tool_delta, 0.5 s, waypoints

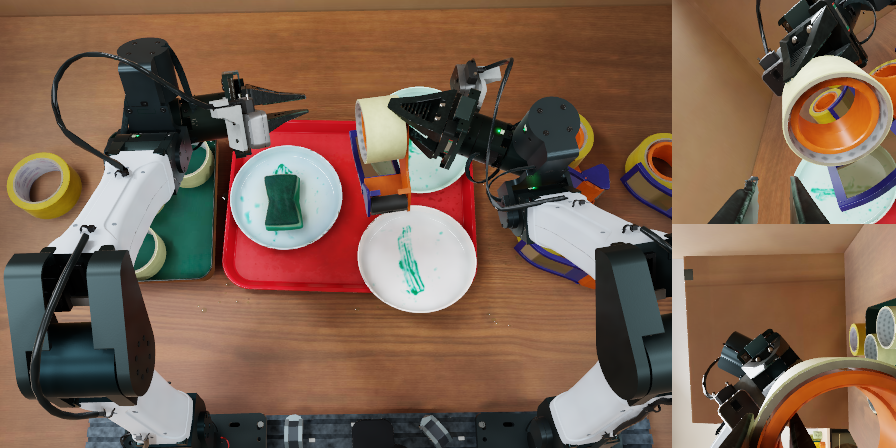R 71 638 376, -93 -4 36, -5 100 -3, 18. L -59 631 380, 98 9 20, 10 62 -77, 16. Camera 890, -1 94 33, 100 2 0

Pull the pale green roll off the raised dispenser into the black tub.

R501494499503504502482 L501501502499500499499
